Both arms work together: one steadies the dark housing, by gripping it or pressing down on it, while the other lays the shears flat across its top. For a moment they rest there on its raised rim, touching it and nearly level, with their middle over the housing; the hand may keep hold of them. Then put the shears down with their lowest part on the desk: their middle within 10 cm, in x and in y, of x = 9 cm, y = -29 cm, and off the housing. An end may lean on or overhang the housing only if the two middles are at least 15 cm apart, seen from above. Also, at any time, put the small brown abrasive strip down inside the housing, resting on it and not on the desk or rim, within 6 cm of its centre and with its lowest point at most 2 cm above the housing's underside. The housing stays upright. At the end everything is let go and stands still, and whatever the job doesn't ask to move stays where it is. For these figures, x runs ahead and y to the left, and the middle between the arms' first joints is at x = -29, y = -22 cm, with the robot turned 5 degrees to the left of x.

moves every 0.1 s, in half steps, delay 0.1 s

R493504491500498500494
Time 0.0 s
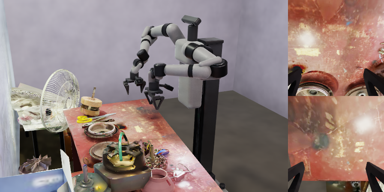C521 R483680745501600499406501465089e511593816 L512668659501600497536497407089e587603624

R488506481500496500494
R483506472
R488504470500494500500
R488506474500494500490e478496473
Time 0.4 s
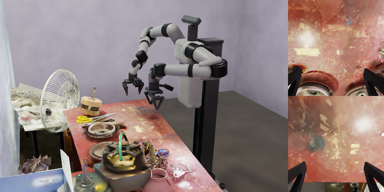C521 R480681742500600499407500463083e508595814 L512668659501600497536497407089e587603624

R486508476501494498490e481494472
R481502470499494502495
R481500465499492502500
R482502468499492502500
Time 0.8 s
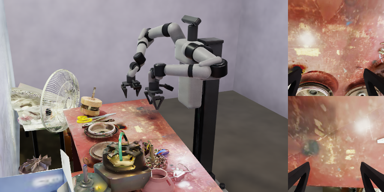C521 R477684737501600499408501460073e504596809 L512668659501600497536497407089e587603624

R481502472499494502500
R483502472500494500500
R485504471500494500489
R485506471500494500489
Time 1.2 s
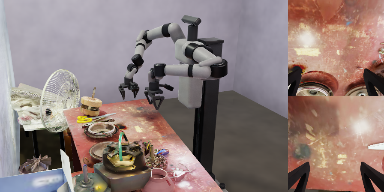C521 R474685733500600499409500458071e502598806 L512668659501600497536497407089e587603624

R486504469500492500494
R485504471500494500500
R485504471500494500500
R485504471500494500500
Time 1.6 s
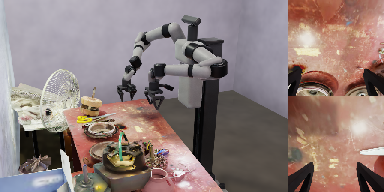C521 R470687729500600499411500455062e499601802 L512668659501600497536497407089e587603624

R487506472501494498500
R491504478
R491504478500494500489
R490506475500494500489
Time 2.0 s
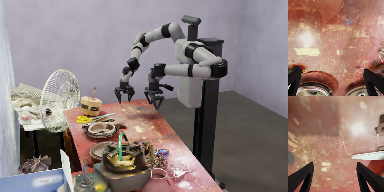C521 R467688725500600499412499452059e497603798 L512668659501600497536497407089e587603624

R487508472500494500494
R490508471501494498500
R489508472501492498500
R487508472500492500500
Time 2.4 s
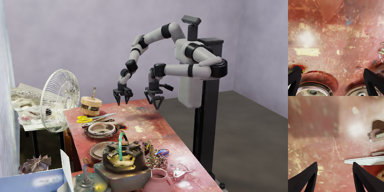C521 R463690720500600499414499449050e495605794 L512668659501600497536497407089e587603624

R487508472500494500500
R495504479
R495504479
R489506477501496498500
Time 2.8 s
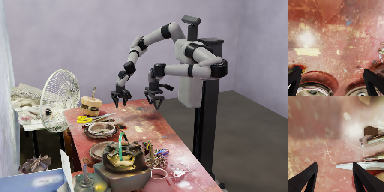C521 R461692717499600499415499447050e494607791 L512668659501600497536497407089e587603624

R487508472
R490508471500494500500
R490508471
R492508476
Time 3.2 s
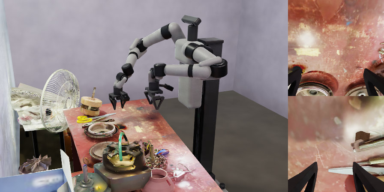C521 R458694712499600499416499445050e493609787 L512668659501600497536497407089e587603624

R493506478501496498495
R493506478501496498495
R493506478
R495506479
